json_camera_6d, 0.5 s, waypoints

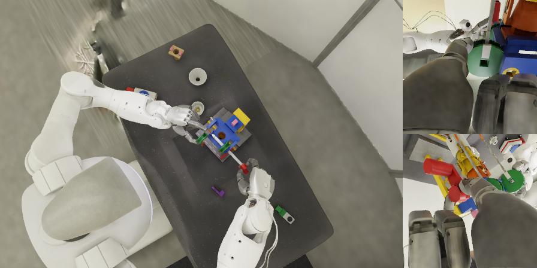R 156 125 1039, -30 -25 92, -77 64 -8, 17, tips -45 -85 192, -44 -111 194, -23 -77 97, -4 -81 91, 15 -88 82. L 1 11 1068, 75 66 6, 54 -56 -63, 52, tips -49 68 200, -49 133 199, -21 75 100, -1 76 94, 18 83 84. Camera 1322, 0 -16 -99
{"right": {"position": [0.156, 0.125, 1.039], "rotation": [0.566, 0.731, 0.381, -0.769, 0.635, -0.075], "gripper": 0.017, "thumb": [-0.045, -0.085, 0.192], "index": [-0.044, -0.111, 0.194], "middle": [-0.023, -0.077, 0.097], "ring": [-0.004, -0.081, 0.091], "little": [0.015, -0.088, 0.082]}, "left": {"position": [0.001, 0.011, 1.068], "rotation": [0.383, -0.504, 0.774, 0.536, -0.561, -0.631], "gripper": 0.052, "thumb": [-0.049, 0.068, 0.200], "index": [-0.049, 0.133, 0.199], "middle": [-0.021, 0.075, 0.100], "ring": [-0.001, 0.076, 0.094], "little": [0.018, 0.083, 0.084]}}

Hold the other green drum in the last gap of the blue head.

{"right": {"position": [0.156, 0.125, 1.039], "rotation": [0.567, 0.731, 0.380, -0.768, 0.635, -0.075], "gripper": 0.000, "thumb": [-0.046, -0.085, 0.193], "index": [-0.044, -0.110, 0.193], "middle": [-0.023, -0.077, 0.097], "ring": [-0.004, -0.081, 0.091], "little": [0.015, -0.088, 0.082]}, "left": {"position": [0.005, 0.007, 1.063], "rotation": [0.382, -0.502, 0.776, 0.537, -0.563, -0.629], "gripper": 0.010, "thumb": [-0.049, 0.068, 0.200], "index": [-0.049, 0.133, 0.199], "middle": [-0.021, 0.075, 0.100], "ring": [-0.001, 0.076, 0.094], "little": [0.018, 0.083, 0.084]}}
